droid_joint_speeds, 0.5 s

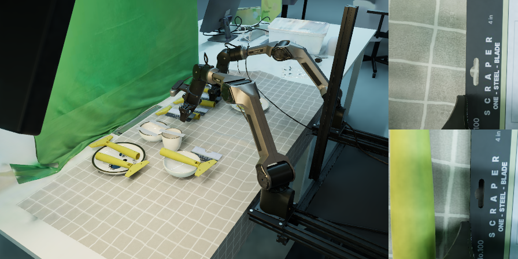R joints 9 137 -112 -6 53 1, 515 -219 14, 20 0 -98, 16 -99 3, 64. L joints -31 133 -118 13 60 -44, 487 51 54, 35 -2 -94, 14 -99 7, 64. Camera -250 1087 746, 48 -71 -52, -83 -56 0

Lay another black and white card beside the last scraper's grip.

[0.00, 0.00, 0.00, 0.00, 0.00, 0.00, 0.42, -0.01, 0.12, -0.05, 0.01, 0.02, -0.02, 0.42]
